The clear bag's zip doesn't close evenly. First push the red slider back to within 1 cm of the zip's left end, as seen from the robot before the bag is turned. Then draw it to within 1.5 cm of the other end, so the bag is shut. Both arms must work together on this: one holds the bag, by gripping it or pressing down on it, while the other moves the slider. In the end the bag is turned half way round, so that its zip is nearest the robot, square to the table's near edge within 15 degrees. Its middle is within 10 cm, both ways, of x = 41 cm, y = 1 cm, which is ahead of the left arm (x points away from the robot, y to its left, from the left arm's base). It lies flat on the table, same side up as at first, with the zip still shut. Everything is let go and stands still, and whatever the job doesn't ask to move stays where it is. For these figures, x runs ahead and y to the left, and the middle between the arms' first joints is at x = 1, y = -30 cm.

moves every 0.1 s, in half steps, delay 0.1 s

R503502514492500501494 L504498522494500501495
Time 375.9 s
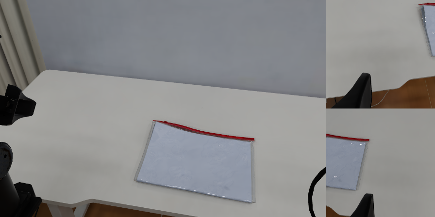C538 R581568316510563577599492493099 L435570340520568570596503471099

R505504528486500503494 L508494543488500502495
R509504547478500504485 L513490569484498503489
R512502563476500504487 L516484584486498503491
R513498571474502505494 L517478590490498500495
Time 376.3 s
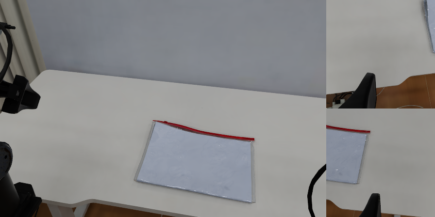C538 R582570320508571570600494494085 L436570346517575564596502471090

R515498579478504504487 L520480594492500500491
R514500583481506506488 L520484596493498497491
R512504585483506509494 L522488596493498497495
R504508585486512513490 L524494595495496497492
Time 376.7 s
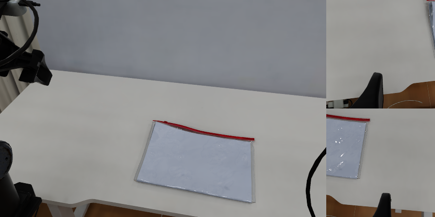C538 R584572332507581558600496493070 L439569360516580558596501472079

R493512583489514516490 L524498595498494498493
R489514581489516518495 L524500593500492498500
R488518578491518518491 L528504592500492498493
R482520577491520518491 L534506591502494498493
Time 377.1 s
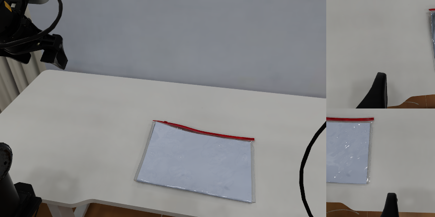C538 R583575344503587549599505486058 L442570374515583554597499475072

R478524576491522518500 L537510589502494498500
R471528575491524518492 L543512585502494498493
R469532571493524518492 L548516582503496495494
R468534569493524516500 L552518580503496495500
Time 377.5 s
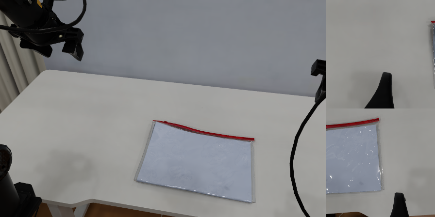C538 R578581355499591542595514473047 L448574387513584552598498478063

R466536568493522516492 L557520577505498495494
R462538566492522514492 L561522572505500493494
R459542565492522514500 L562524568505500493500
R458546557492524512493 L567526563505500493494
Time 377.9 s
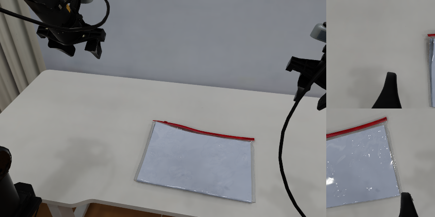C538 R573588365496593536590519460037 L456579398514584552598497479057

R458548549490522510493 L570526560505502493495
R457550543490522510500 L572528558504502491500
R458554535485520507493 L570538548501502494494
R458558526483520505493 L568550538495500497494
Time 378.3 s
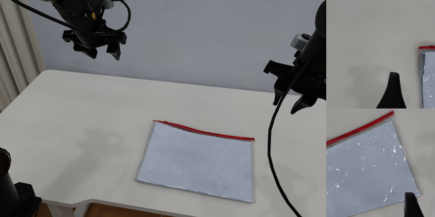C538 R566597371495595529582521447029 L466585407516584552598494479051

R459560522483520505500 L565556530492500500500
R460566516480520504492 L562560525492500501494
R460568514480520502492 L561562521492500501495
R458570512480520502500 L559564519492500501500
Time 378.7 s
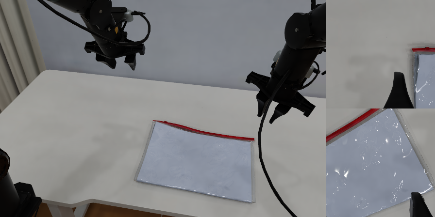C538 R559608374495598519576516437019 L475596411515587547598494480044

R459572508482520499493 L558566515492500501494
R462574503481518497493 L558568513493500503494
R464574501481518497500 L557568511493500503500
R467576498481516496500 L552570508493500503495
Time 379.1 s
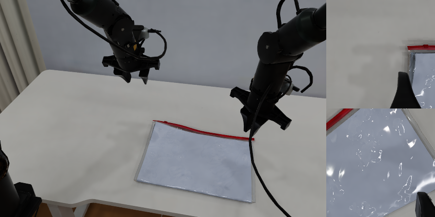C538 R552621375497600508568508428010 L483608413512590541598496480038

R471578495480516494500 L550574505493500503495
R472580493482514493500 L547576503493500503500
R478564492485512495490 L543574502495500505494
R486548492489508496490 L539566503496502503495
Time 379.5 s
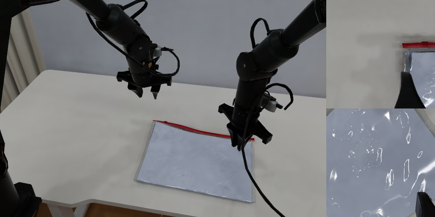C538 R548634374500600499562499422005 L490622413509593536598498481033

R491532496493504495500 L533556502496502503500
R493524495493504497500 L529544503
R495520495495504497500 L525534503498500500500
R497512496 L523528502
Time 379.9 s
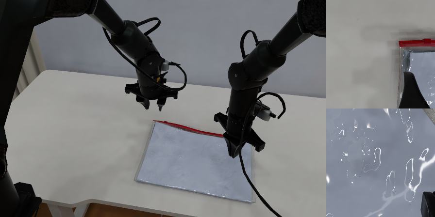C538 R546639373501600495560495420000 L494631413506594533598501481029

R500506498 L519522503
L516520501500502500500
L516516501
L516514501
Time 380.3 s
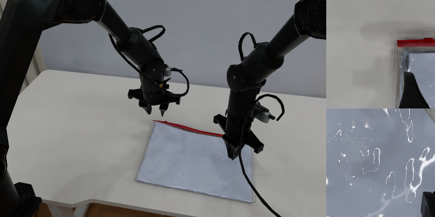C538 R546640373502600494559495420000 L495636413505595532598501481029

L516516501500502500500
L517514503
L513508502
L510504500
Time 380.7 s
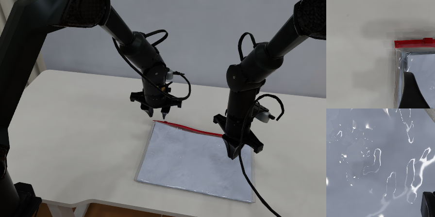C538 R546640373502600494559494419000 L496638413505595531598502480029

L508500500
L508500500
L509500502
L508500500
L510500500
L509500502
L509500502
L509500502
L509500502
L509500502
L508498500
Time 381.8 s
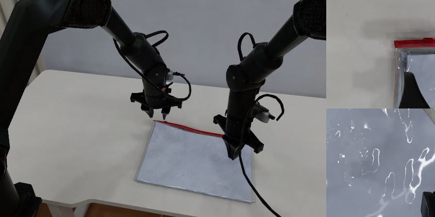C538 R546640373502600494559494420000 L496639413505595531598502480029

L506498501
L504498499
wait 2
R502514500 L507506507496500503500
R506528501 L511512514493500503500
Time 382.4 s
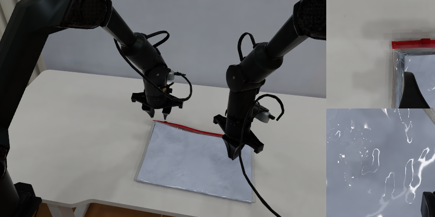C538 R546641373502600494559493420000 L497639413505595532598502480029

R513550504500504500500 L515524524485500509495
R516568509 L513536526478498512495
R517564513502506502500 L512544528474496515500
R515552513502506502500 L509546527472496513500
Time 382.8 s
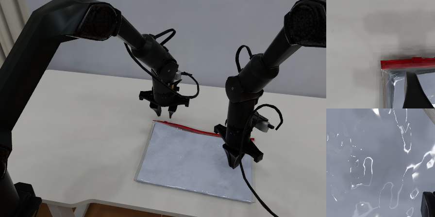C538 R547649372503600491558491419000 L502642418503596527598503479025

R510538508505504503500 L500542512480498510500
R506532501 L494538501487498507500
R506530497 L493524495493498503500
R508532488 L495512497
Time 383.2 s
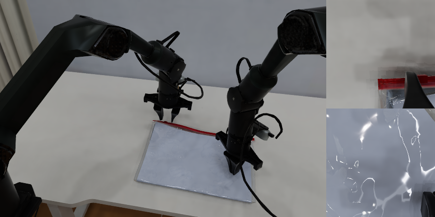C538 R549655373503600493557492418000 L503649421497598518598507479025

R511530484 L495502497
R512532479 L496498499
R512536477 L494498499
R512534479 L494498499
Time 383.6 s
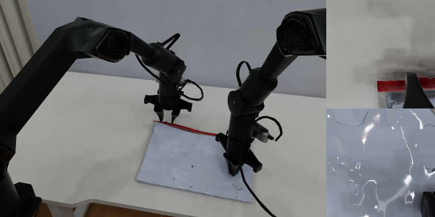C538 R549657373502600495557494418000 L503650421497598518598507479025

R514538477 L495498497
R514542475 L495498497
R515548473 L493498497
R515550473 L493500497
R513548473 L493500497
R514548475 L493498497
R512548477 L493498497
R512546477 L493500497
R514546477 L493500497
R514548475 L495498497
R514548475 L493498497
R514546477 L493498497
R514546477 L495498497
R514546477 L493498497
R512546477 L493498497
R514546477 L495498497
R514546477 L493500497
R514548475 L493498497
R514546477 L493498497
R514546477 L493500497
R512546477 L493500497
R514546475 L493498497
R514548475 L493498497
R512546477 L493500497
R512546477 L493498497
R514546475 L493498497
R514548475 L493498497
R514546477 L493500497
R514546477 L493498497
R512546477 L495502497
R514546477 L495506497
R514546475 L495508495
R514546475 L495510495
R514546477 L495512493
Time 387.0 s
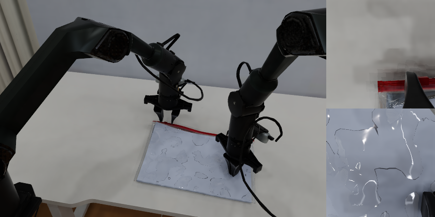C538 R549657373502600495557495418000 L503651421497598517598507479025

R514546477 L494514491
R512546477 L497514493
R512546477 L497516493
R514546475 L487512494497498496500
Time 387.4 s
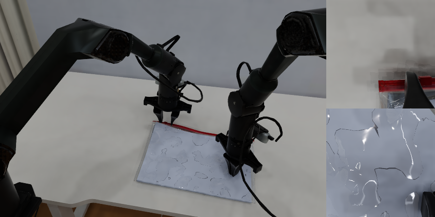C538 R549657373502600495557495418000 L502652420496599517598507479025

R514548475 L479510498
R514546475 L471508499
R514546477 L469508498
R512546477 L465508497
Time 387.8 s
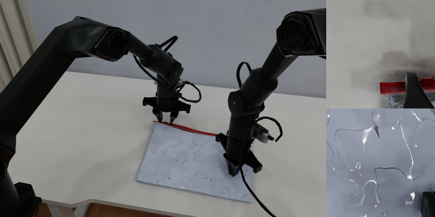C538 R549657373502600495557495418000 L502652421499598518598505479025

R512546477 L464506495
R514546475 L464504495
R514548475 L460504495
R514548475 L464504495
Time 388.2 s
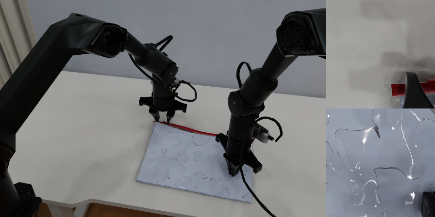C538 R549657373502600495557495418000 L499652422500598518598504479025

R514546477 L466506494494498503500
R514546477 L467504496
R514546477 L466506494494498503500
R514546477 L464506495494498503500
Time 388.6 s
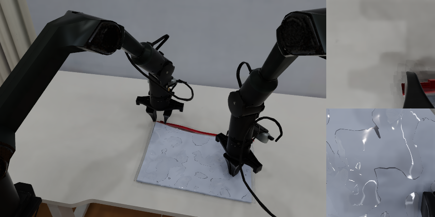C538 R549657373502600495557495418000 L497652422501598518598503479025

R512546475 L462506495494498503500
R514546475 L464506495494498503500
R514546477 L468506494494498503500
R514546477 L474506493495498505500
